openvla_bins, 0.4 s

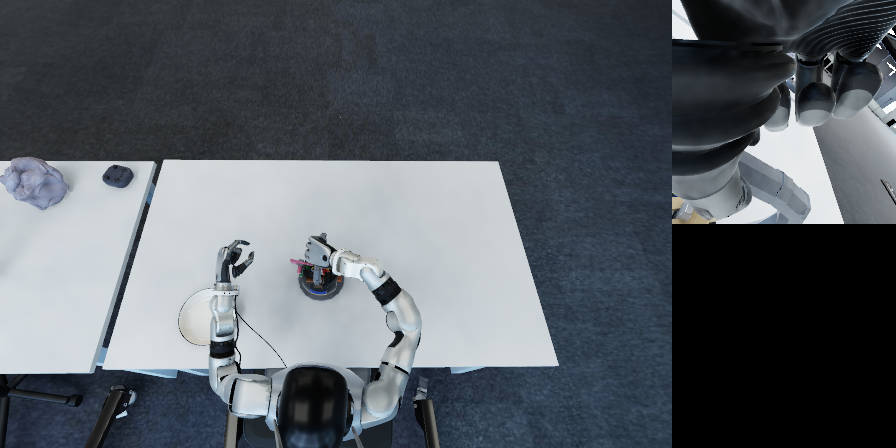R -44 80 967, 1 23 97, -99 -15 5, 32, tips -39 72 130, -38 117 130, -32 75 77, -47 78 73, -57 81 60. L -233 67 917, 85 -46 25, -44 -89 -12, 20, tips 14 80 130, 12 113 129, 14 81 76, 29 84 75, 42 84 66. Camera 1121, 2 -48 -88

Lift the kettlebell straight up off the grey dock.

127 130 131 129 129 129 0 127 131 127 128 122 126 128 128 128 128 128 128 128 128 128 128 128 128 128 128 128 71 128 128 128 128 128 128 128 128 128 128 128 128 128 128 128
